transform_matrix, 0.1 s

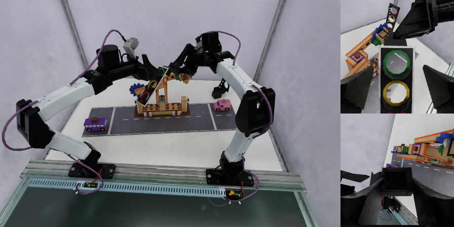R 351 -60 344, 59 72 -37, 25 -59 -77, 48. L 278 38 368, 65 -76 -7, -72 -63 29, 87. Camera -459 -83 819, 72 5 -69, 6 -100 -1
right matrix: 0.766 0.246 0.593 0.351 -0.364 -0.595 0.717 -0.060 0.529 -0.765 -0.366 0.344; gripper: 0.048
left matrix: 0.263 -0.717 0.645 0.278 0.139 -0.634 -0.761 0.038 0.955 0.289 -0.067 0.368; gripper: 0.087

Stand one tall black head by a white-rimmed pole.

right matrix: 0.789 0.215 0.576 0.349 -0.362 -0.595 0.718 -0.061 0.497 -0.774 -0.391 0.338; gripper: 0.004
left matrix: 0.265 -0.710 0.652 0.279 0.138 -0.641 -0.755 0.035 0.954 0.290 -0.072 0.361; gripper: 0.088
